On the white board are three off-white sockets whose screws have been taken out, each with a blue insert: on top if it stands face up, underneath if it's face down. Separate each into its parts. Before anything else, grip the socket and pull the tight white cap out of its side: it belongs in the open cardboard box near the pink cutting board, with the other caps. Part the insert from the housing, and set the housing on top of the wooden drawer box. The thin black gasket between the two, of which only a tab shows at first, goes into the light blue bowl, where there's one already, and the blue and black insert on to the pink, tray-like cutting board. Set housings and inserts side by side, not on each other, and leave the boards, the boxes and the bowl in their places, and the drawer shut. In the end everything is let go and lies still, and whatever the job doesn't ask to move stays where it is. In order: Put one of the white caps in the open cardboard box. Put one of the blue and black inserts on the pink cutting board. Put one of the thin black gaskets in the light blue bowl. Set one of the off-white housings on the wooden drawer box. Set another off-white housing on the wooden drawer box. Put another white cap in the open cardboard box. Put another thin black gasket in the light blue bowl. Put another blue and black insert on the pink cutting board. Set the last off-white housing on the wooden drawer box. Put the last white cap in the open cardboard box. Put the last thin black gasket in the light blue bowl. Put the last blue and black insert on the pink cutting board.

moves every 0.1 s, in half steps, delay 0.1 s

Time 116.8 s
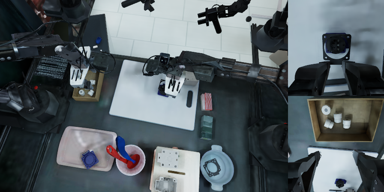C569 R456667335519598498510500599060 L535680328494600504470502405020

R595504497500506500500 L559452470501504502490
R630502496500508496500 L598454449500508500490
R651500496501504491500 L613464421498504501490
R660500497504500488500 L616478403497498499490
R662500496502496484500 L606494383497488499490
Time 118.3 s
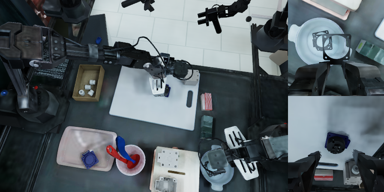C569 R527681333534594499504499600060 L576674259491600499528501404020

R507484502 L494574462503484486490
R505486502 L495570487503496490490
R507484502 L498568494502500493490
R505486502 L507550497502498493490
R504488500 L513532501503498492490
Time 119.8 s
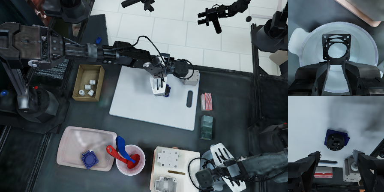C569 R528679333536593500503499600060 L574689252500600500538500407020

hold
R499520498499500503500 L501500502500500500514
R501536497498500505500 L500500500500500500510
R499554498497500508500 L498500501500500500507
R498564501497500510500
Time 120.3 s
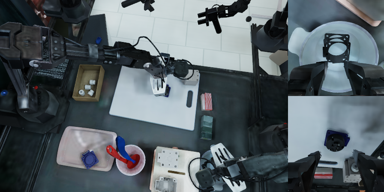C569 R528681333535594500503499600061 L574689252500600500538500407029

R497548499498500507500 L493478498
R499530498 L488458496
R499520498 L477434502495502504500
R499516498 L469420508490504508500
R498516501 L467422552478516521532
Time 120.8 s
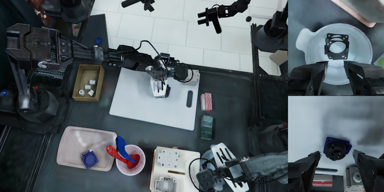C569 R528687333533594499503500600061 L573682252500600500538500408029

R499512498 L465426591468530534532
R500506500500500500465 L468442626469542540520
R500504500500500500465 L472456638473546541505
R498502501501500502478 L475468643479544540500
R498504501501500502485 L475474650486542542500
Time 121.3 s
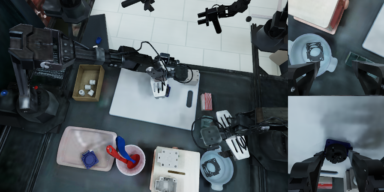C569 R528688333532595499503500600042 L567669274473595483520489403060

R497502499501500502485 L477482655493538542500
R497502499500500500485 L475486656499534541500
R500476500501500497490 L476492658504528537500
R500452500502500493490 L475492660510524537500
R474448495500500496490 L475492665518520534500
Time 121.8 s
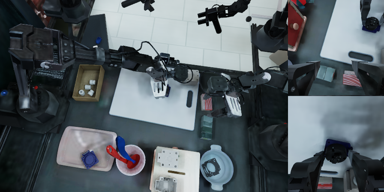C569 R528687333532595499503500600042 L563666307444582491502491400060

R451450489499498498490 L475496667521518532500
R404458480499494503490 L476506658521516526500
R369458474500492504490 L480516645521514522500
R354456461 L487528598514510514500
R345458451 L493534559506506509500
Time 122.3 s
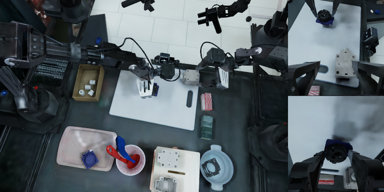C569 R511678329532595500500500600042 L559670338430571508494506400060

R347468438501504497490 L494520528500504506500
R349476428502508495490 L497504519500504504500
R353484416501516491490 L498492516501504504500
R357490410499522487490 L500490515
R364496401498532484490 L499490513
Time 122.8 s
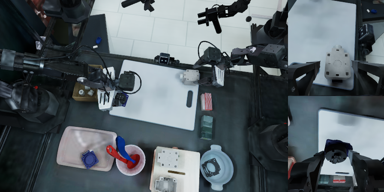C569 R480670314537593499505499600042 L558675341429570510493506400060

R368504393497542482490 L499490513
R374514386495554481490 L500492511
R377520383493562483490 L500494504
R380528382494570491490
R379536384497576499490
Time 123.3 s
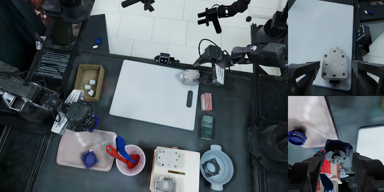C569 R453668290548585479541500591042 L558674343428569511491507401060

R389556398510572515490
R398572409526566528490
R430580442531544529490
R458572465528526523490
R488562485516508513490
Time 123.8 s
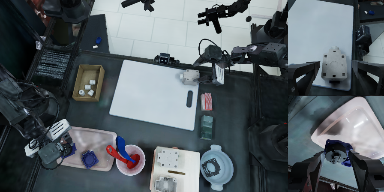C569 R433679269523592470578500562042 L558674343428569511491507401060

R496556495509502505490
R497538499
R492526507
R491516510
R492514512
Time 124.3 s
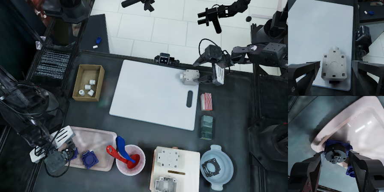C569 R433686267521594472579500561042 L558674343428569511491507401060

R490514513506500504490
R490514513506500504490
R493512509
R496508506
R496506506
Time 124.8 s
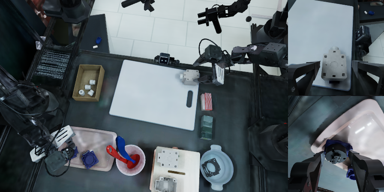C569 R433687267520594474579500561042 L558674343428569511491507401060

R497504503
R497504503
R497504503
R499504503501500502514 L501514497497500499500
R499504503501500502513 L502526495494500496500
R499504503500500500510 L505538491490500495500
R502498499 L506544489489500494500
R503478497 L506546487487500494500
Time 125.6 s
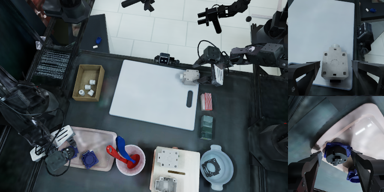C569 R432688268519595475580500560053 L558677343429570509491505400060

R503458497 L508546486487500494500
R516438498495496498500 L502532495490502497500
R530426499491490495500 L499520503493506498500
R567434527484468491489 L500510504
R596444553480452487489 L501506502
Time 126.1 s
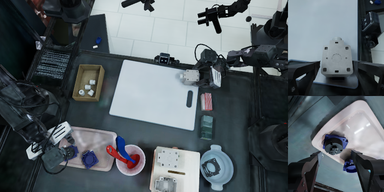C569 R434680270521594474578501563051 L558683342431572507490500400060

R620458575480438488493 L499506498
R627468583486436491500 L499506498
R631472586489442494500 L501506497
R631476588491448495500 L501508497
R635478591493454494500 L501506497498500501479
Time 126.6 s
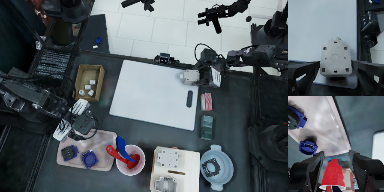C569 R457674288536590477545504589043 L558683342431572507489499401060

R635480591493460494500 L499504498498500501479
R635482593494470490500 L502500499500500500487
R637482592495474487500 L502500499500498500487
R639482596498478484500 L501502497500500500487
R639482596500482483500
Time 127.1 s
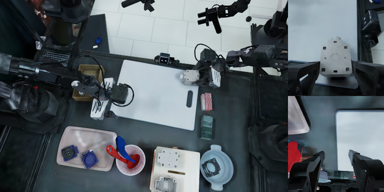C569 R484673307544588484523507597043 L558683342431572506489498401053

R639484598501486480500
R639482598502488478500
R639484596506492476500
R638484598508492476500
R641484597509494473500
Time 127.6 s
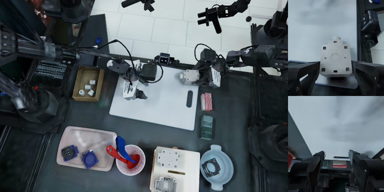C569 R511675327554583489517502599043 L558683342431572507489499401053

R641484595511496472500
R632484584511498474500
R621482573512498476500
R596486546508498482500
R575490526504498488500
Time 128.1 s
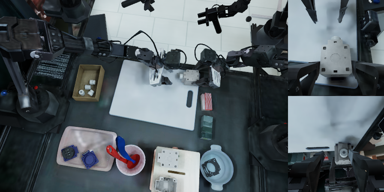C569 R536679343565576495516493598043 L558683342431572507488498401053

R548480513503500490500
R529472508503500490500
R517466506503500490500
R515464505501500491500
R512466504502500493500
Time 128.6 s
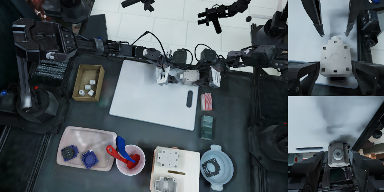C569 R542681345567575495516492598043 L558683342431572507488498401053

R513464506502500493500
R512468504502500493500
R507472502
R506478500
R505484502
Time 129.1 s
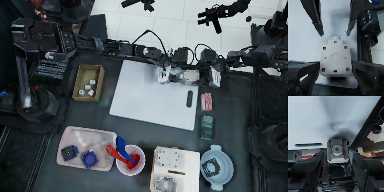C569 R543679345568573495515492598043 L558683342431572507488498401053

R503492501
hold
hold
hold
R504510500496496500500
R506522500490492502500
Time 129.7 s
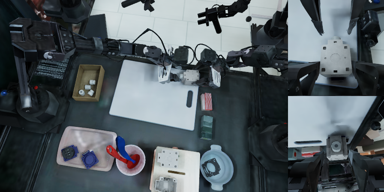C569 R544677345569572495515492598043 L558683342431572507488499401053

R510532498487488501500
R510546498486488503500
R504542499489492504500
R501530497495496504500
R499522498
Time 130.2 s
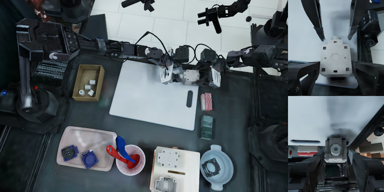C569 R546680346570571495509498600043 L558683342431572507488499401053

R499522496
R499522496
R498522494
R499516496497500503464
R499508498498500501464
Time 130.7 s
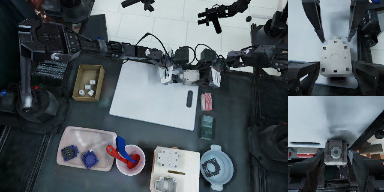C569 R546682346569572495508499600036 L558683342431572507488499401053

R499504498500500500478
R500502500500500500487
R498502501500500500487
R498502501500500500487
hold
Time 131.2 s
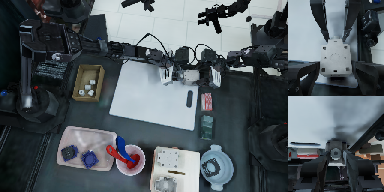C569 R546682345569572495508499600021 L559683342431572507489499401053

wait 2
R497504499
R491502499
R482500498
R473500502
R467496502
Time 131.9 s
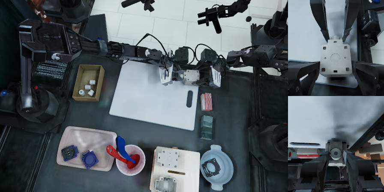C569 R545682346570571495508499600021 L559683342431572507489499401053

R467494502
R468494500
R470484505
R471478509
R478482511
